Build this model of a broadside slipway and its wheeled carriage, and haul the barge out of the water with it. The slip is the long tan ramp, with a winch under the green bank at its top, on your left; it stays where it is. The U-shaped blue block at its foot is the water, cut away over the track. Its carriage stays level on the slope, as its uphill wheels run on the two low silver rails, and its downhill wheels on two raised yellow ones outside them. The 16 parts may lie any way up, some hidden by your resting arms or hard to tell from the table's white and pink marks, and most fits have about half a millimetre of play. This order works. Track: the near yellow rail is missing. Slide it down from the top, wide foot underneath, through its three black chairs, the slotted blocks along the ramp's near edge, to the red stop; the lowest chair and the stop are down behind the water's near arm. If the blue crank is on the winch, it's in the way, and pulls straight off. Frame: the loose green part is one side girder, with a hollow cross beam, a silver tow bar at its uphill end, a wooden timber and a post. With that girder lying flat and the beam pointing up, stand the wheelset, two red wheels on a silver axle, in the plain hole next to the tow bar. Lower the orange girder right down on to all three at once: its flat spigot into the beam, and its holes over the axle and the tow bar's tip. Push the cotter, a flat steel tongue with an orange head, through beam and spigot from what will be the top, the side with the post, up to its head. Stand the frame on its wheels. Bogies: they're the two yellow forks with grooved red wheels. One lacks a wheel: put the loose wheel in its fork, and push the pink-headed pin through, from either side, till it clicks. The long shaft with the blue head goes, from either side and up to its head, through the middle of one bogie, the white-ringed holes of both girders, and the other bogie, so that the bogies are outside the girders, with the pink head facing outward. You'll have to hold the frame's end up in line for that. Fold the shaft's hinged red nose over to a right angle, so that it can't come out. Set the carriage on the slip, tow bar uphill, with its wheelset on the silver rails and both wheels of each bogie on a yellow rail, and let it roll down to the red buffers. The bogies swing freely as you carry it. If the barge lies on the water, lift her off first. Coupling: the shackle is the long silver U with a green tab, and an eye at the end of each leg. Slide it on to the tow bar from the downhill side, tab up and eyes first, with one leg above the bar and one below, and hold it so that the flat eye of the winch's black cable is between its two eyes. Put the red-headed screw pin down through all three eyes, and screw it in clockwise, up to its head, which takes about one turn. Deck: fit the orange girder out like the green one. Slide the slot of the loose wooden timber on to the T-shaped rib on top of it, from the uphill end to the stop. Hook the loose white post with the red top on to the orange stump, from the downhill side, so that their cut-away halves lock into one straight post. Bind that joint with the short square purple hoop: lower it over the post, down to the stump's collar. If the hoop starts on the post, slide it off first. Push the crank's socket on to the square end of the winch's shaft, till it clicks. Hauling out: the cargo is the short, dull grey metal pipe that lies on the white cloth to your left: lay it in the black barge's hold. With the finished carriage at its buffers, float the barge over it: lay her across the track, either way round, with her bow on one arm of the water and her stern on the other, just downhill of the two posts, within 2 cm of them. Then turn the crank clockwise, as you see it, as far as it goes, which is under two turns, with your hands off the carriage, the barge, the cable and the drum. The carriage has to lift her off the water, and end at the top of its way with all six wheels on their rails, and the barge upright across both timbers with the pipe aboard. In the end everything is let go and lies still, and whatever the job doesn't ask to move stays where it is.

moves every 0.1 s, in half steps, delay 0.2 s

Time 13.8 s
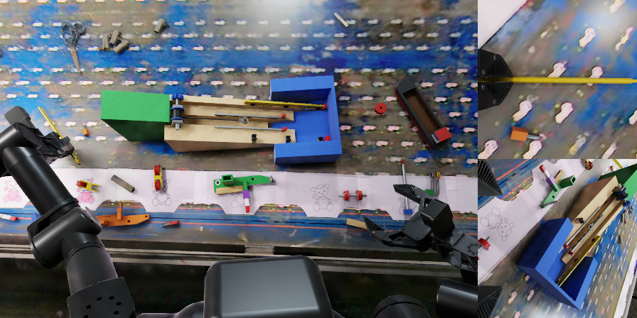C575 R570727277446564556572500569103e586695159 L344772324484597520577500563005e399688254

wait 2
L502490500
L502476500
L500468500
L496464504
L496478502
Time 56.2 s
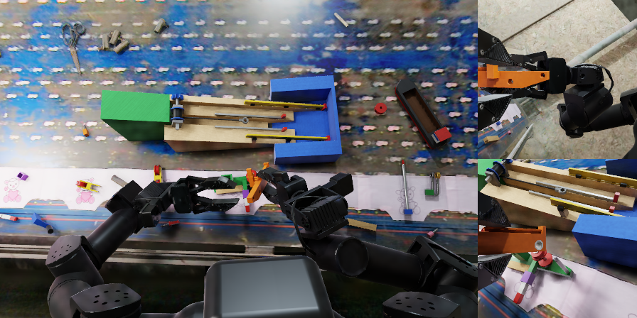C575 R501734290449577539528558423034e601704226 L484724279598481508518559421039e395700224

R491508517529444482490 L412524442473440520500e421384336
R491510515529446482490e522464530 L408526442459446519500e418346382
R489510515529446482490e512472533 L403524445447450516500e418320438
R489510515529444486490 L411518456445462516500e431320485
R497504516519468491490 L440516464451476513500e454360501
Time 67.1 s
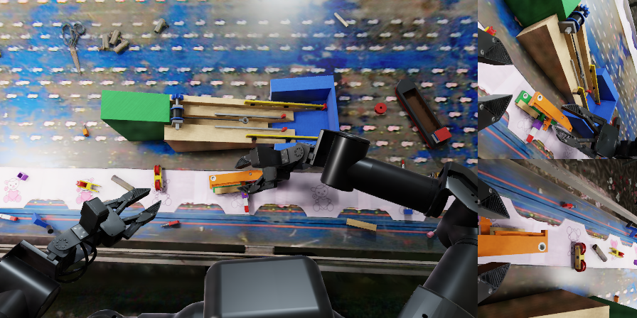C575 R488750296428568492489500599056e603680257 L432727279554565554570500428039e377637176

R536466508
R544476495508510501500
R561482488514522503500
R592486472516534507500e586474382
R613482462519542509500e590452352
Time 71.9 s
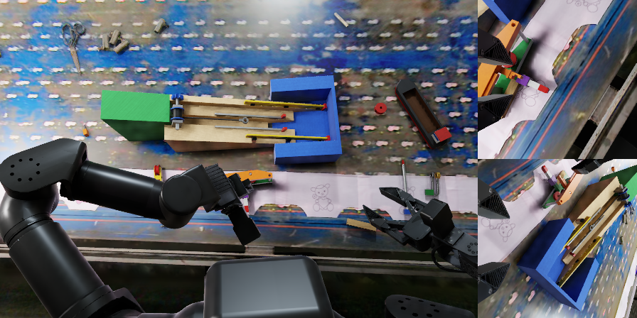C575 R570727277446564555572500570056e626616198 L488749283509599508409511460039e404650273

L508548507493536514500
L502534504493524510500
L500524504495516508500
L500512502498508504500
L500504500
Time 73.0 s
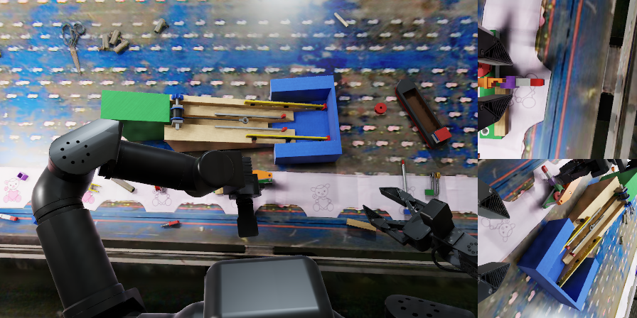C575 R570727277446564555572500570056e626616198 L490764284500600502401500489039e418652280

L498538498
L498526498
L500514500
L502506500
L502500500500500500469
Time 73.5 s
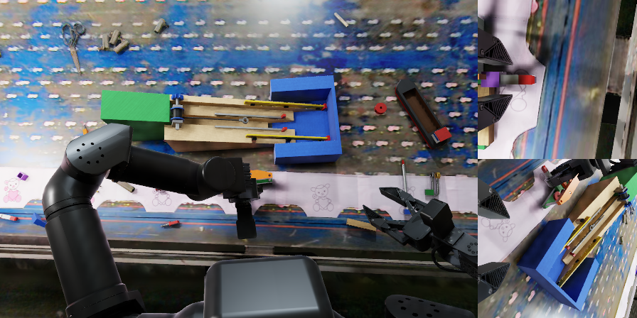C575 R570727277446564555572500570056e626616198 L489772283500600502401500489039e419657280

L500500500500500500469
L500500500500500500477
L500500500500500500490
L500500500500500500490
L500500500500500500489
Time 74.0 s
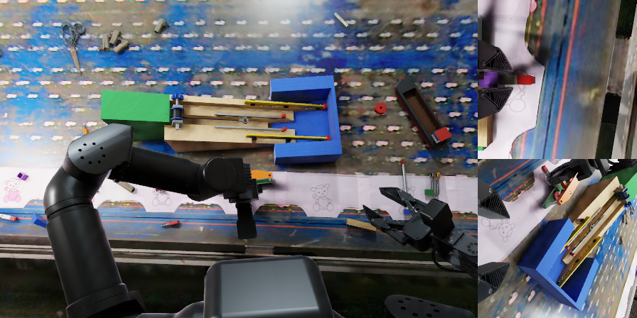C575 R570727277446564555572500570056e626616198 L489772283500600501401500489020e419657280

hold
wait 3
L500478500
L500456500498498500490
L498438498482478493490
L496430496469458488490
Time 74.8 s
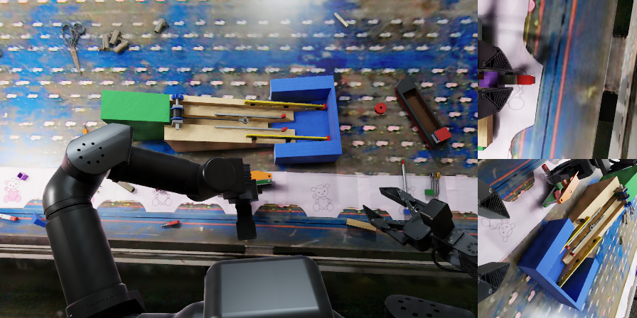C575 R570727277446564555572500570056e626616198 L489769282499600500401499489020e417656279

L494438502463450483490
L498446502461450479490
L500452500462450475490
L504454498464450473490
L510458499466450470490
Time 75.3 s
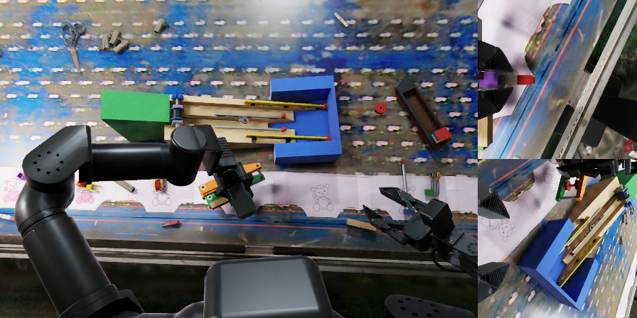C575 R570727277446564555572500570056e626616198 L489755278520593469413502450020e404655273

L514462497468452466490
L522472500469452462490
L530482502471452460490
L534500504475454458490
L536512504477456454490
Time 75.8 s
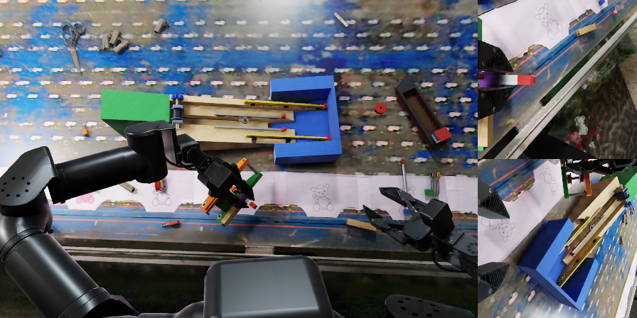C575 R570727277446564555572500570056e626616198 L495746277562569462443506418020e392663262

L534524506479458452490
L530530506481458451490
L528534506485464451490
L526538504487470453490
L526536504491476461490
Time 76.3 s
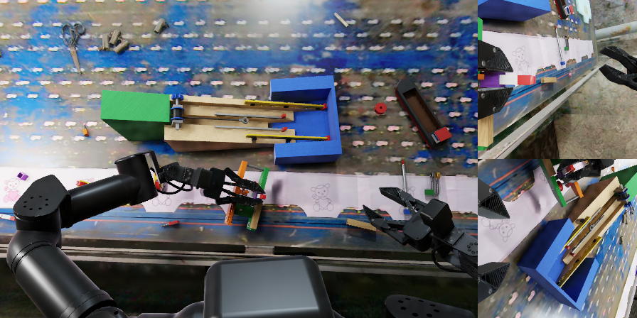C575 R570727277446564555572500570056e626616198 L503749281594529483480509402020e393680253

L522534501494480466490
L518520503498486474490
L514518499499490484490
L508504501501496492490
L504498502
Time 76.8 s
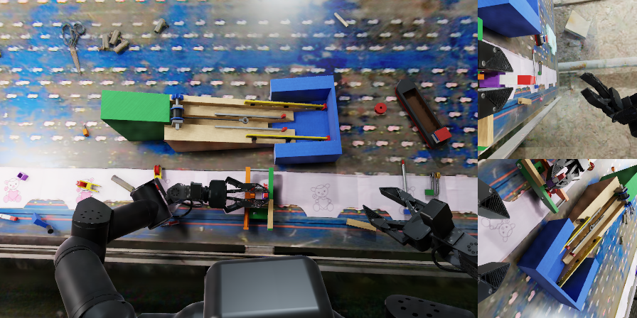C575 R570727277446564555572500570056e626616198 L507755282600502498498509400020e405699248

L500494506
L499494508
L500492506
L502492506
L500492504
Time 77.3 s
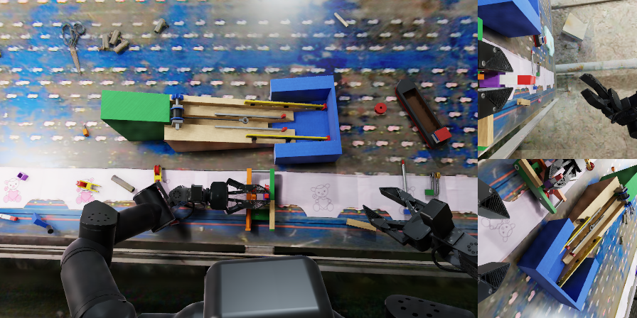C575 R570727277446564555572500570056e626616198 L508756282600502498498508400020e408702247

L500492506
L500492506
L500494506
L500494506
L500492506
L502492504
L502492504
L500492504
L500492504
L500494506
L500494506
L500494506
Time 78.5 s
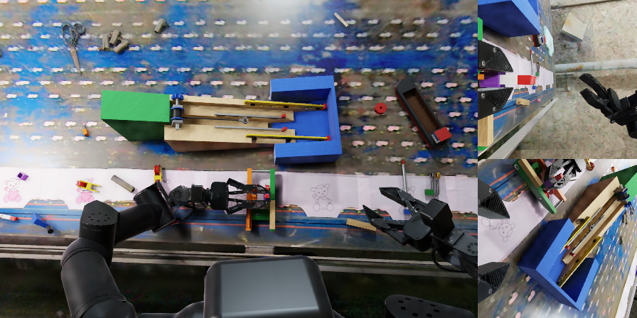C575 R570727277446564555572500570056e626616198 L508756282600502498498508400020e408702247

L500494504
L500494504
L500494506
L500494506
L500492504
L502492504
L500492504
L500496506
L500500506
L500498504
L502498504
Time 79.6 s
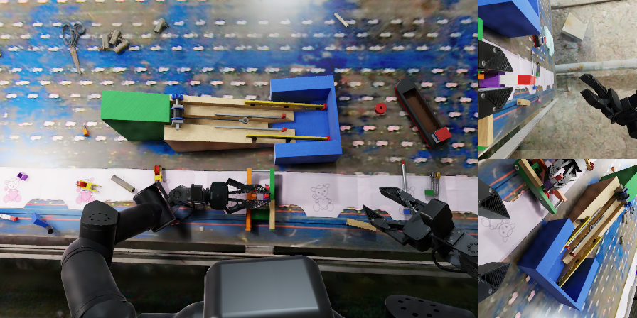C575 R570727277446564555572500570056e626616198 L508756282600502498498509400020e408702247

L502500504
L502498504
L500500504
L500502504
L500502504
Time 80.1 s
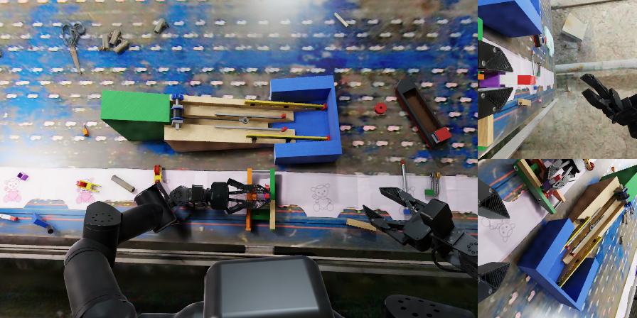C575 R570727277446564555572500570056e626616198 L508757282600501498498509400020e409703246

L498502504
L500500500
hold
hold
hold
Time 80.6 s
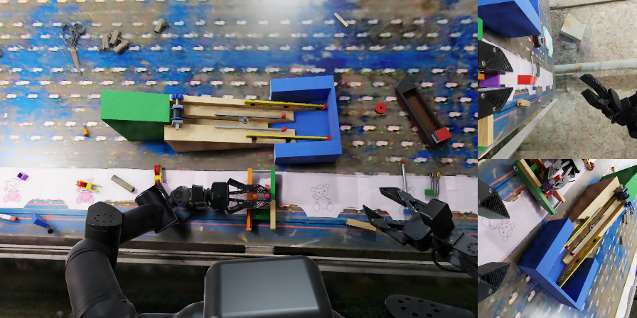C575 R570727277446564555572500570056e626616198 L508757282600501498498509400020e410703246

L498500502500500500523
L498500502500500500523
L498500502500500500519
L498500502500500500508
hold
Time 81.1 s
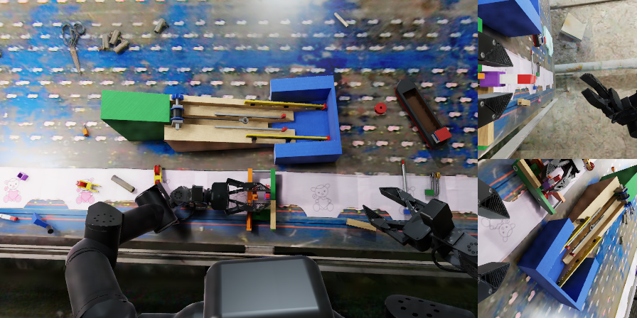C575 R570727277446564555572500570056e626616198 L508757282600501498498509400039e410703246

hold
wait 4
L484482501
L470468502
L458462503
L458462501
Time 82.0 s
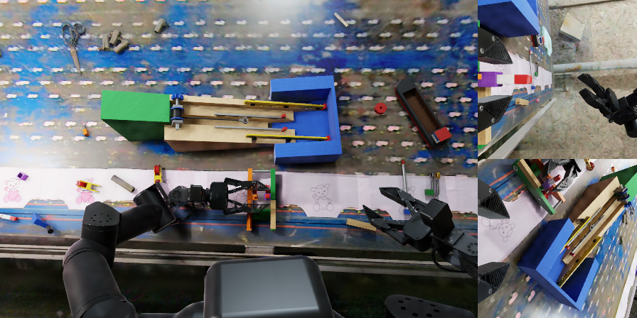C575 R570727277446564555572500570056e626616198 L505754282600500498498509400041e407701246

L466472502
L476480500
L488490497
L496498498
L500502498
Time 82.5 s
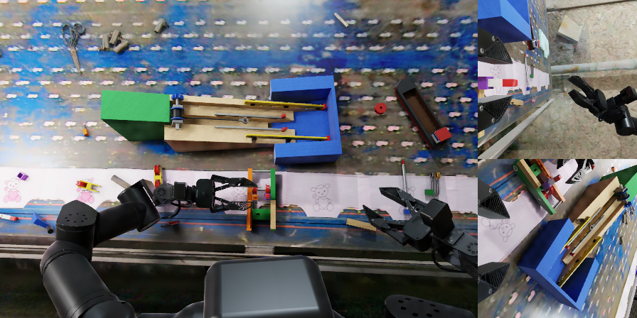C575 R570727277446564555572500570056e626616198 L498747283600501498498509400041e399695246

L500502496
L500502496
L500504496
L500504498
L500502498
L502502496
L502502496
L502502496
L502502496
L502502496
L500502496
L500502496
L500502498
hold
L473498510509494509500
L447492518521486515500
L401488539536478527495
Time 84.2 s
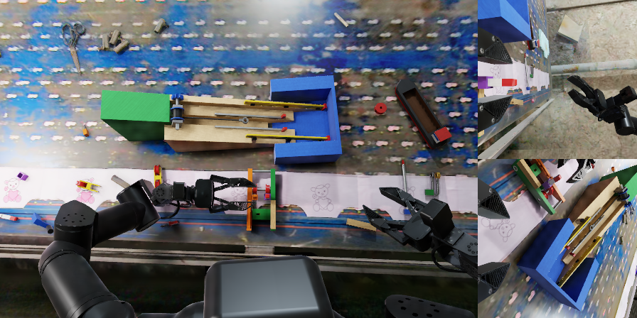C575 R570727277446564555572500570056e626616198 L498747282600503499499511401041e395691244

L376486550544474535495
L362484561547470541492
L362482557547472543494
L362484555543476545492
L364486555541476547495
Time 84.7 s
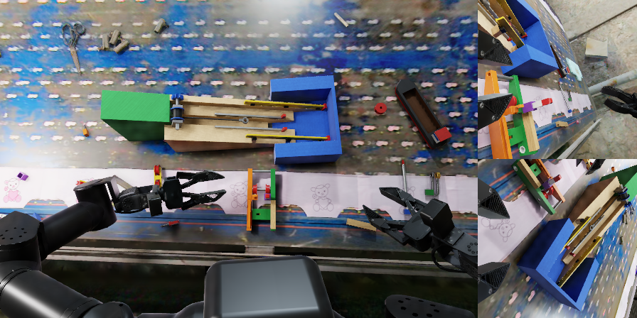C575 R570727277446564555572500570056e626616198 L469746293592529526509548413034e379673234

L366488553541480551500
L366490551537484553500
L366490553532486556500
L366492551530488558500
L370494549524494560500
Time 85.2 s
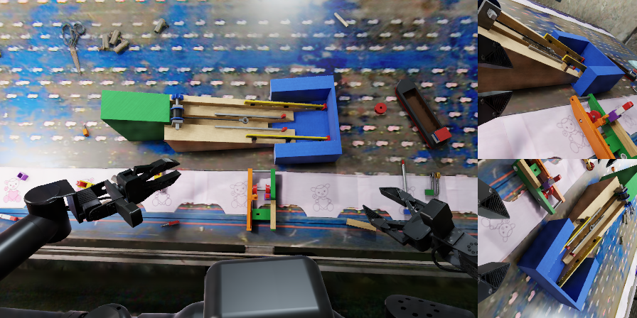C575 R570727277446564555572500570056e626616198 L435747305565555552490574434030e369656219

L370500549518498563500
L372500551514502563500
L374502550510506563500
L380506548504510560500
L389508545498510554500
